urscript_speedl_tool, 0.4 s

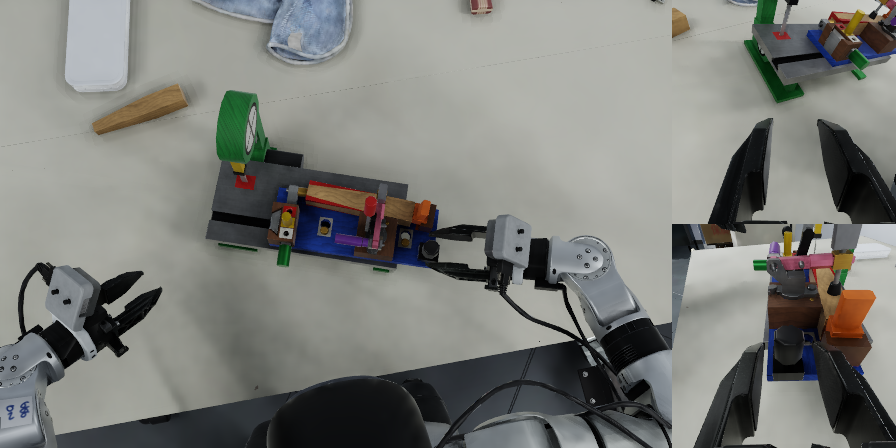R 124 824 185, -96 25 15, 16 1 99, 31. L -229 816 139, 64 43 64, 76 -25 -60, 30. Camera 926, 0 97 26, 100 0 0

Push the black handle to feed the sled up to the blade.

speedl(in_tool([0.001, 0.000, -0.001, -0.01, -0.01, 0.00]), a=5) # right
rq_move(214) # right
speedl(in_tool([0.000, 0.000, 0.000, 0.00, 0.00, 0.00]), a=5) # left
rq_move(161) # left
